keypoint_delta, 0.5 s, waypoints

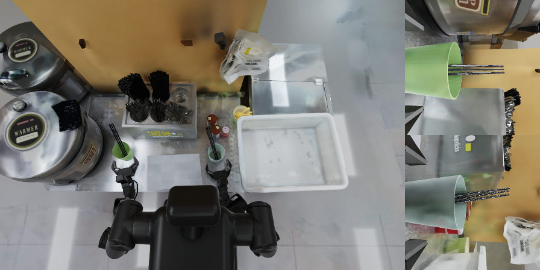R 73 1276 262, -18 0 98, 98 0 18, 107. L -464 1273 277, -24 0 97, 97 1 24, 107. Camera 1334, -1 95 30, 100 1 0

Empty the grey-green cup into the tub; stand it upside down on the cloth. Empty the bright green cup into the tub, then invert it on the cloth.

R494502536499500499499499499 L492502535501500499501500499
